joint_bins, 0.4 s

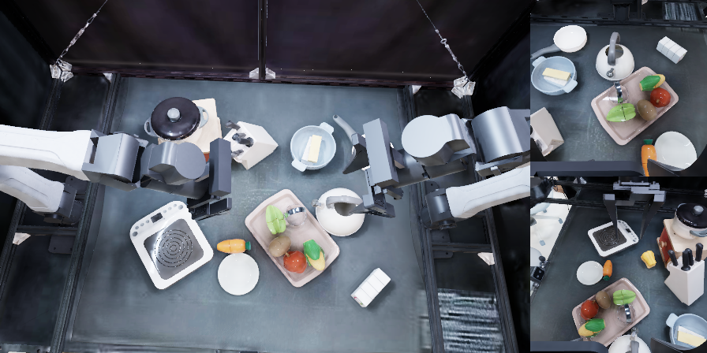R joints 2 62 80 -58 0 0, -23 -188 287, -6 76 -65, 100 9 0, 74. L joints -1 87 78 -34 -4 -5, -14 54 200, 3 -73 -68, -100 -5 0, 58. Camera -236 -22 917, 35 -1 -94, 1 -100 1

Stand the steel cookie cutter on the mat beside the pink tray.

134 114 131 110 132 131 255 124 168 151 140 115 115 179
